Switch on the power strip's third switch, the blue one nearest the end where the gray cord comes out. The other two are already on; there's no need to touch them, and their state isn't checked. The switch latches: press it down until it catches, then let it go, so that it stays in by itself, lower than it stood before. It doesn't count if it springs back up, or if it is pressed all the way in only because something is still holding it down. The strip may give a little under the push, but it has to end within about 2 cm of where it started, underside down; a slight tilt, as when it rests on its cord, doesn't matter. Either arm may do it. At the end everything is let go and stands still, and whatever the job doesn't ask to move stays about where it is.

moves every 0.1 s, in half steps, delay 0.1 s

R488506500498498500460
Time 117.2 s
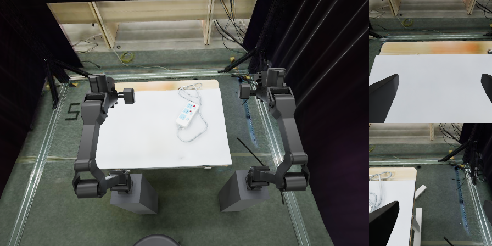C561 R575671394497561579600500503086 L420670388496563577600501504087

R477514498494498501460
R449530498488496500460
R428540496482494502460
R405554494476492503472
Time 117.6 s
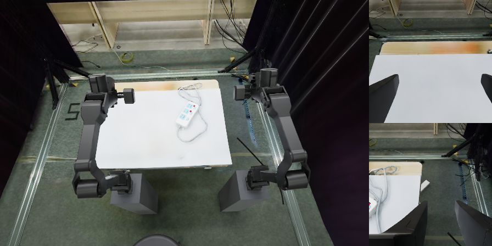C561 R570674393495564577600501506028 L420671388496563577600501504087

R399560494474492503485
R395564494474492501500
R395564494474492503500
R397566494476492503500
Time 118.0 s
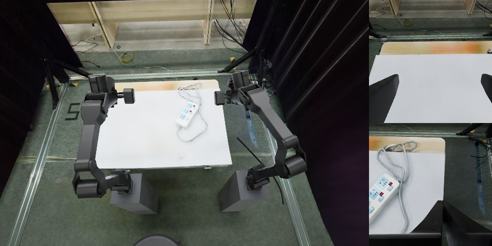C561 R547687392489578562599504512000 L420671388496563577600501504087

R397568494476490503500
R399570496474490503500
R399570496474490503500
R401574493474490503500
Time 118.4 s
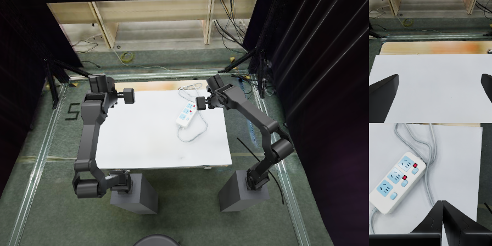C561 R526701391485587546598508518000 L420671388496563577600501504087

R403576493474490501500
R413572495476492501500
R422564497478494502500
R447546498484496503500
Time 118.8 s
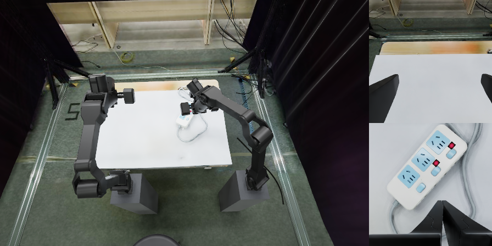C561 R508716389482594529597512522000 L420671388496563577600501504087

R467530496490496502500
R486512501
R494504499
hold
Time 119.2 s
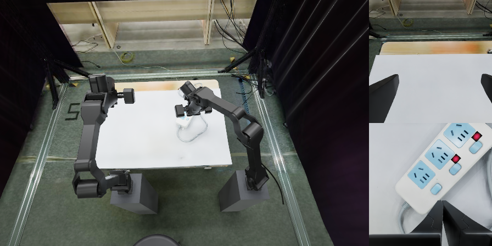C561 R502722389480595523596514523000 L420671388496563577600501504087

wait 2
R495506505
R488512511
R479530516
R471546520
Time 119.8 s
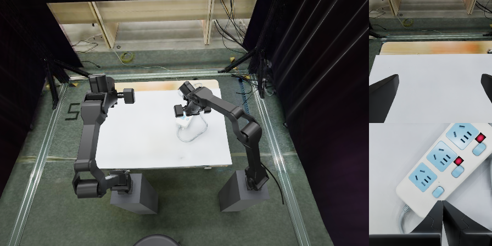C561 R501724390480595523596514523000 L420671388496563577600501504087

R480542514
R489530506
R496522503
R498522500
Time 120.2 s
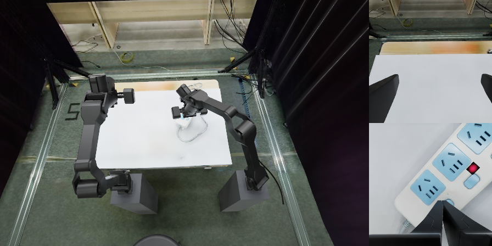C561 R497731392480595523596515524000 L420671388496563577600501504087

R500520500
R502518500
R501522496
R503524495
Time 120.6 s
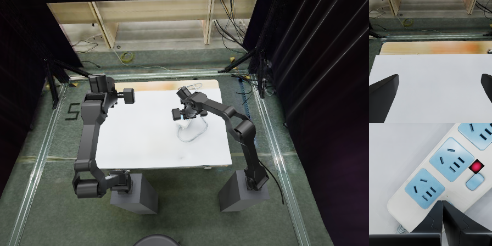C561 R497735392480595523596515523000 L420671388496563577600501504087

R504518497
R504514497
R502500498
R498488500
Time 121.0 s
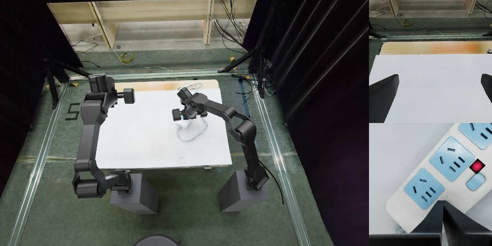C561 R497735392479595524596516524000 L420671388496563577600501504087

R498478502
R498472500
R500482500
R498492500
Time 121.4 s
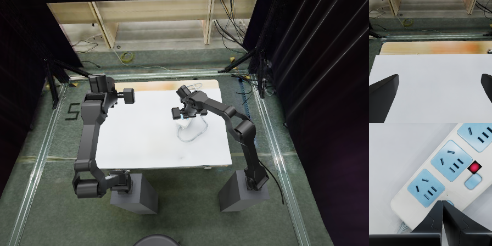C561 R497732392480595523596515523000 L420671388496563577600501504087

hold
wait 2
R500488500500500500540
R502478500500500500540
R505454493500500500540
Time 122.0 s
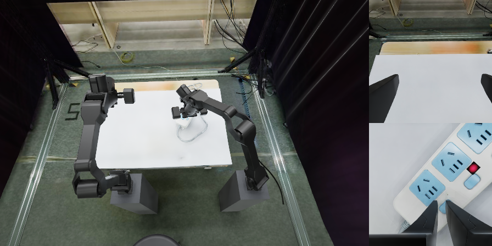C561 R497731392480595523596514523019 L420671388496563577600501504087

R508432488500500500540
R518416478500500500538
R525412473500500500526
R530422467
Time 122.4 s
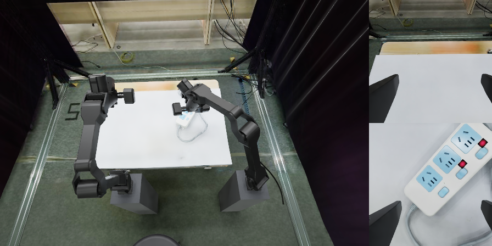C561 R500717389480595522596514523085 L420671388496563577600501504087

R528430466
R522454475
R515472483
R507488493
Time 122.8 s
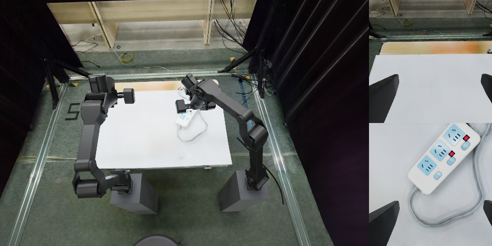C561 R504705384480595523596514523086 L420671388496563577600501504087

R502496498
hold
hold
hold
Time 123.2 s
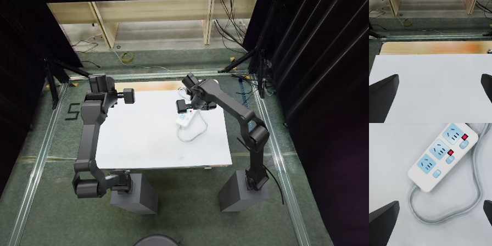C561 R505704383480595523596514523086 L420671388496563577600501504087

hold
hold
hold
hold
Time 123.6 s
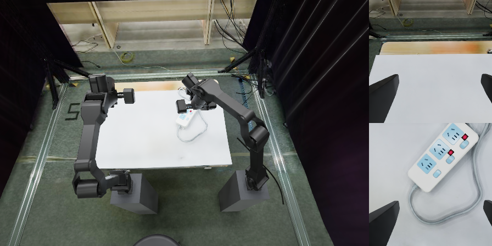C561 R505704383480595523596514523086 L420671388496563577600501504087

hold
hold
hold
hold
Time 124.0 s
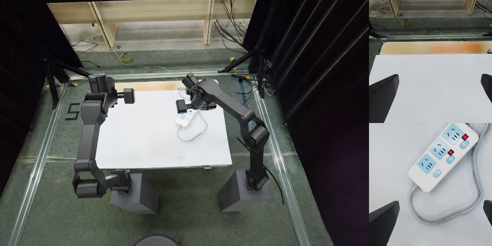C561 R505704383480595523596515523086 L420671388496563577600501504087

hold
hold
hold
hold
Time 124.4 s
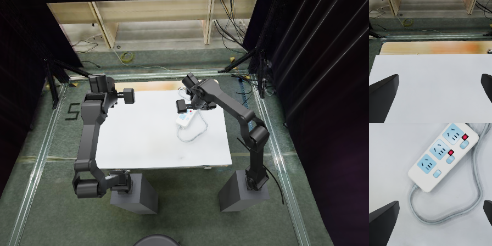C561 R505704383480595523596515523086 L420671388496563577600501504087

done
